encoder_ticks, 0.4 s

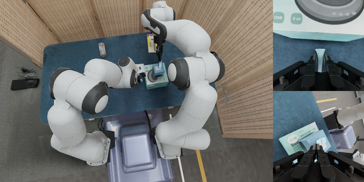R joints -14 33 21 -87 -8 76 75, 505 -229 218, -68 -4 -74, -69 37 62, 1. L joints -22 25 -15 -134 -27 167 29, 433 -82 41, 2 -27 -96, -99 -12 1, 17. Camera 20 -35 1074, 30 -2 -95, -8 -100 -1
1891,2426,2284,1055,1954,2911,2903,1,1802,2336,1878,522,1738,3953,2383,17

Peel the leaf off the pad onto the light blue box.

1889,2419,2284,1047,1957,2914,2903,0,1792,2365,1882,544,1743,3968,2381,0
